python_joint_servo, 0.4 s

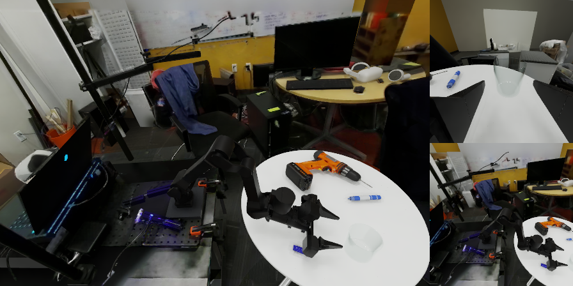R joints -17 135 51 73 0 0, 508 -154 76, 94 -29 -18, -29 -96 0, 85. Camera 259 -464 706, -15 77 -62, 98 5 -16
arm.servo_j([-0.294, 2.360, 0.899, 1.280, 0.004, -0.002])
arm.gripper.move(0.085)

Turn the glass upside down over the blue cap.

arm.servo_j([-0.299, 2.375, 0.899, 1.295, 0.004, -0.002])
arm.gripper.move(0.086)
